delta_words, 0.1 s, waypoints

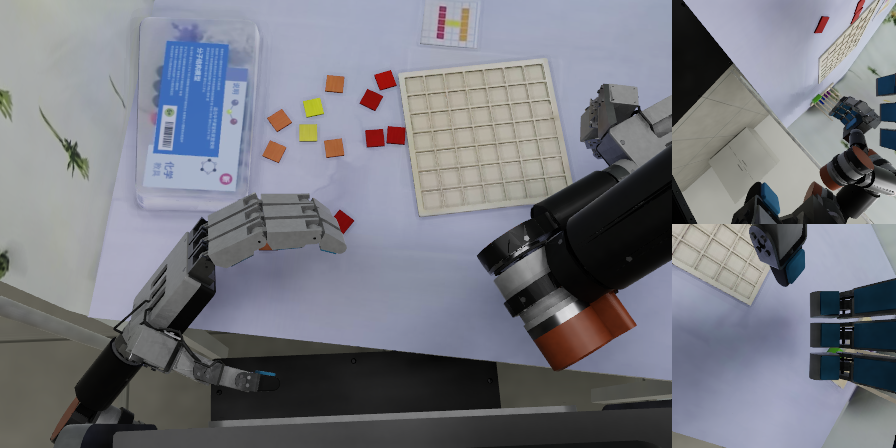R 367 788 325, 0 100 0, -100 0 5, 17, tips -99 -68 134, -90 -97 126, -65 -113 123, -39 -129 119. L -59 771 102, 83 47 -32, 40 -8 91, 139, tips -105 38 147, -154 200 130, -124 217 129, -92 230 129. Camera 907, 0 96 28, 100 0 0

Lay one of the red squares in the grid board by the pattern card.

R left 20 down 10 away 30 tipaway 3 ccw 6 tipleft 4 open 3t500500500i500501500m500501499r500501499 L near 1 ccw 1 open 3t500500500i500500500m500500500r500500500
